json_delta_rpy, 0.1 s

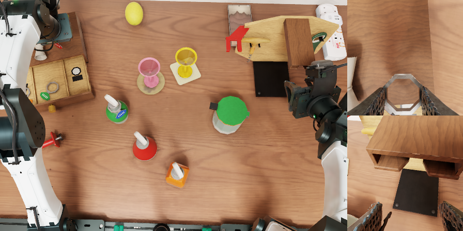R 377 -332 182, 82 22 -53, 25 -97 -2, 55. L 537 314 126, 41 9 -91, 22 -97 0, 36. Camera 47 -26 869, 32 1 -95, 3 -100 0

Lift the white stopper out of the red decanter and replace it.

{"right": {"position": {"x": -7.1, "y": 10.9, "z": 2.6}, "grip": 0.59}, "left": {"grip": 0.00}}
